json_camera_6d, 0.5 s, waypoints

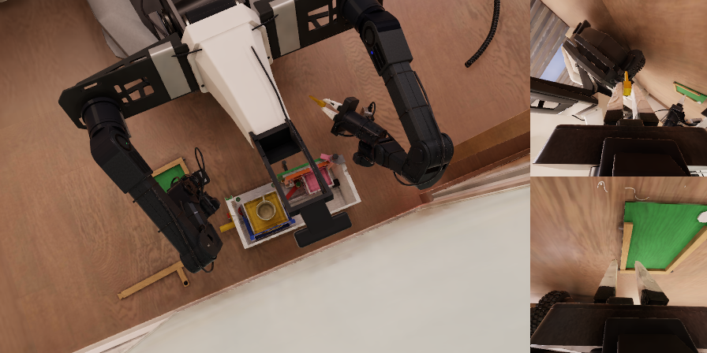R -230 16 1440, -13 -7 99, -88 47 -8, 26. L 170 -202 1328, -69 -53 49, -29 82 48, 12. Camera 1494, 0 -15 -99
{"right": {"position": [-0.230, 0.016, 1.440], "rotation": [0.463, 0.878, 0.124, -0.877, 0.474, -0.077], "gripper": 0.026}, "left": {"position": [0.170, -0.202, 1.328], "rotation": [0.665, -0.189, 0.722, -0.292, 0.825, 0.484], "gripper": 0.012}}

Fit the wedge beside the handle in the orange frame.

{"right": {"position": [-0.230, 0.016, 1.440], "rotation": [0.463, 0.878, 0.124, -0.877, 0.474, -0.077], "gripper": 0.028}, "left": {"position": [0.159, -0.159, 1.283], "rotation": [0.722, 0.202, 0.662, -0.454, 0.860, 0.232], "gripper": 0.000}}
